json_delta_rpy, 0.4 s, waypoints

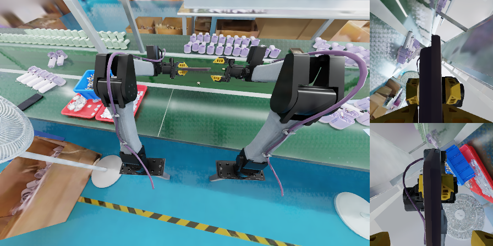R 454 -115 222, 38 91 -16, -52 7 -85, 56. L 493 36 200, 22 -96 -17, 53 -3 85, 13. Camera -77 4 573, 50 5 -86, 4 -100 -3

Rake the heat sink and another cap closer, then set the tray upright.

{"right": {"position": {"x": 10.3, "y": 37.4, "z": -6.8}, "rotation": {"roll": -0.1, "pitch": -0.1, "yaw": 5.1}, "grip": 0.53}, "left": {"position": {"x": 0.5, "y": 0.1, "z": -1.1}, "rotation": {"roll": 0.1, "pitch": 0.1, "yaw": 0.1}, "grip": 0.00}}
